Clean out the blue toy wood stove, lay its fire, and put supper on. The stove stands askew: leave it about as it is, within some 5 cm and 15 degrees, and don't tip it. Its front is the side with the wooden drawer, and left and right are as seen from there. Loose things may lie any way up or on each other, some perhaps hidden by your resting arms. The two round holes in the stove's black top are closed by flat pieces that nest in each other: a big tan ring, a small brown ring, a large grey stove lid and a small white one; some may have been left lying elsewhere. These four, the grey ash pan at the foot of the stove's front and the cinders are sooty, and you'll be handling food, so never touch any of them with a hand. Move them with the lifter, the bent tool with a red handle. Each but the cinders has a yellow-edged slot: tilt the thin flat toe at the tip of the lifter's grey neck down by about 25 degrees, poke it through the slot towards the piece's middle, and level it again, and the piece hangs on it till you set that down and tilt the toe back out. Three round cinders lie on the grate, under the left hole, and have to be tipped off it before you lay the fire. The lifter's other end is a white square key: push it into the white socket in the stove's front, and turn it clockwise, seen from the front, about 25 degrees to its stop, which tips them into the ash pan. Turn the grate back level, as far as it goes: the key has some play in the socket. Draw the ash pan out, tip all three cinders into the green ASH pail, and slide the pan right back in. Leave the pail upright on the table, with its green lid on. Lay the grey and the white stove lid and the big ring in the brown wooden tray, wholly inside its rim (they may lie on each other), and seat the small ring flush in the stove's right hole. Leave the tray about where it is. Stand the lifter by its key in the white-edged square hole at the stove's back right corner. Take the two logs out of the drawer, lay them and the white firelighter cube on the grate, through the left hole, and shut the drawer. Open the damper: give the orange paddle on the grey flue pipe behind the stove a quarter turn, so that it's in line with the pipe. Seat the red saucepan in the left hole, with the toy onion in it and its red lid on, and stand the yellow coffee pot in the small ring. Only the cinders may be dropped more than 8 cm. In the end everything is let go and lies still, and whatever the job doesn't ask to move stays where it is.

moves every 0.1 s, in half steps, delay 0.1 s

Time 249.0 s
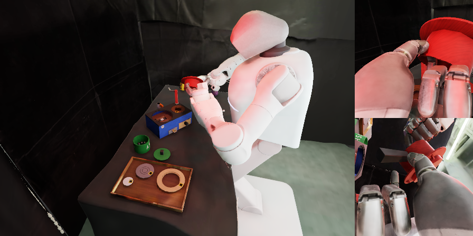C535 R532642529474511404590467472033e632598592 L516625506464459584547569554001e549619377

R502500507
R502500507
R502500507
R502498507
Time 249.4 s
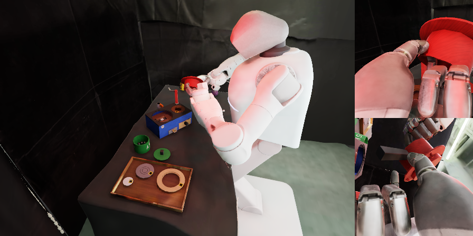C535 R533642531474511404590467472033e633598592 L516625506464459584547569554001e549619377

hold
hold
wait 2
L498500499499500502500e500500500
L496498501501498504500e499500502
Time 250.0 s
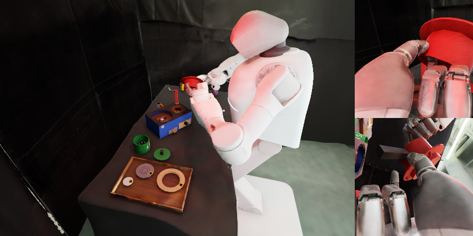C535 R533642531474511404590467472033e634598592 L516625506464458584547569554001e549619377

L491494501501498509500e499500502
L487490500502498515500e498500501
L485488500502498520500e497500503
L485486500502498521500e497500503
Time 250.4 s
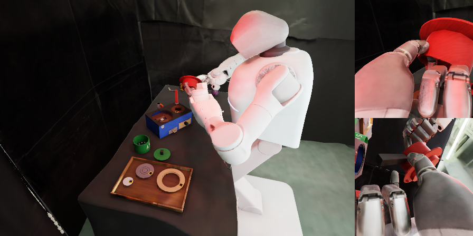C535 R533642531474511404590467472033e634598592 L514624506467454583540573556001e548619378

L483482501501498525500e496500505
L481478500501498530500e496500505
L483476501503498532500e494500506
L483476501503498537500e494498506
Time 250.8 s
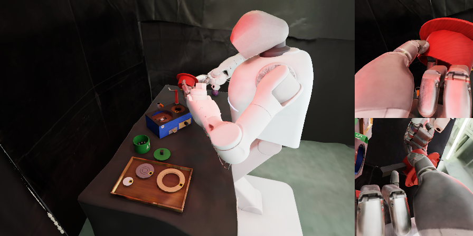C535 R533642531474511404590467472033e634598592 L510620506476447581522579558001e548619378

L485476502503498539500e494500506
L489476503500500540500e493500508
L491474503499502544500e493498508
L494476505499502546500e493498508
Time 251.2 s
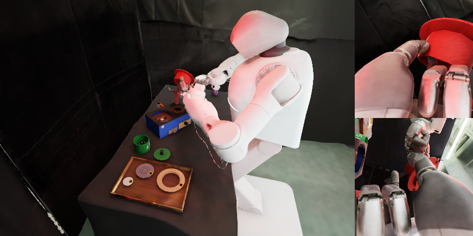C535 R533642531474511404590467472033e634598592 L506614507493441581497581559001e546619380

L498480506498502547500e493498508
L502484507497504549500e493498508
L506490506496506549500e493498508
L508496507493506550500e493498508
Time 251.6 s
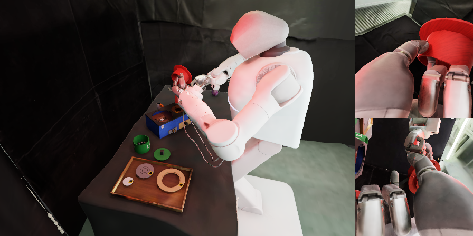C535 R533642531474511404590467472033e634598592 L506610508517445582468575558001e545618382

L510502507491508551500e493498510
L510508507489510551500e493498510
L510516509485510550500e491496510
L510524509483510547500e491496510
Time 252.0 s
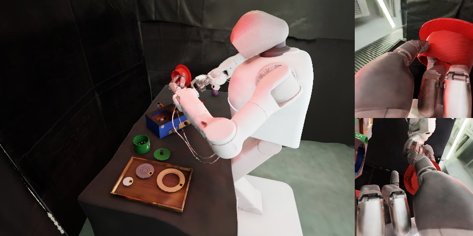C535 R533642531474511404590467472033e634598592 L508612509541463583444562555001e543618384

L506532506483510547500e493498510
L503538503481510549500e493498508
L499542502480510546500e493496508
L494546498476510543500e493496508
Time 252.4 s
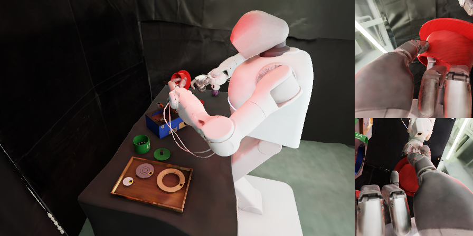C535 R533642531474511404590467472034e634598592 L509620510556494582428546552001e541617386

L491550495475510542500e493496508
L485552493475508540500e493496508
L480552492474508538500e493496508
L477552487474508536500e493496508
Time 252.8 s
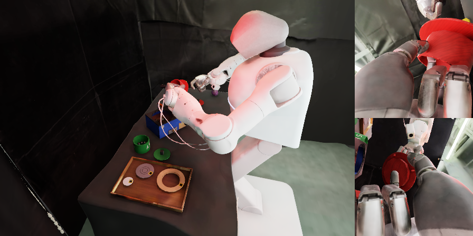C535 R533642531474511404590467472034e634598592 L507631509558529576419531550001e540617388

L474550484475506534500e494496506
L470548482474504532500e496498507
L468546480475504528500e495498509
L467542479475504526500e494496506
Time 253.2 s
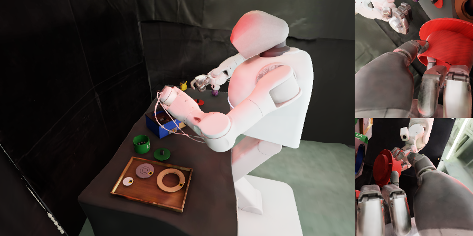C535 R533642531474511404590467472034e634598592 L500642505550558564415520549001e539616390

L467536479476502524500e494496506
L469530478479500521500e496498505
L471526479482500519500e497498503
L472522481483502516500e496498505
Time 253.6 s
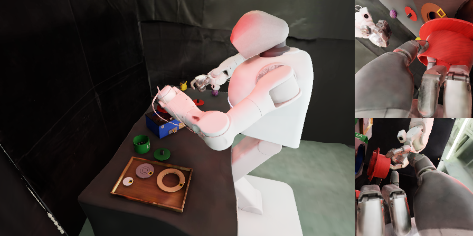C535 R533642531474511404590467472034e634598592 L493650500540576552413513547001e538615391

L476518482486502512500e496498505
L483512488490500512500e498498501
L488510492491500508500e499498502
L492506493e499500502
